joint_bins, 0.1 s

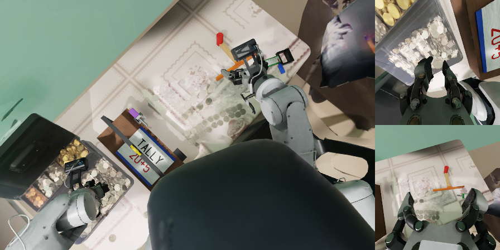R joints -88 -78 92 -127 -78 -4 65, 457 -245 246, 81 11 -58, 16 -99 4, 121. L joints 18 1 19 -134 -1 41 -32, 221 331 125, 19 0 -98, 0 -100 1, 21. Camera 190 20 1054, 15 -5 -99, -32 -95 0

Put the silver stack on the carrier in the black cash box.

128 128 128 128 128 128 128 255 130 127 130 130 128 127 133 0
